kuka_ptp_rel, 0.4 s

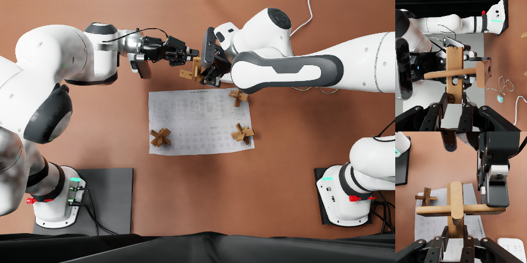R joints -15 -1 71 -132 35 154 -56, 320 -7 259, 3 49 -87, 99 -10 -3, 27. L joints 88 -23 -116 -134 -119 84 -130, 373 25 312, -18 -98 0, 1 0 -100, 27. Camera -165 29 1102, 33 -1 -94, -1 -100 1

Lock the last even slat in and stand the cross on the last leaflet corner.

R: PTP_REL {A1 -0.03, A2 -1.56, A3 -0.74, A4 -0.03, A5 2.41, A6 -1.92, A7 -2.18}
R: GRIP(0.5)
L: PTP_REL {A1 -0.06, A2 0.04, A3 -0.02, A4 -0.07, A5 0.00, A6 0.01, A7 0.00}
L: GRIP(0.3)
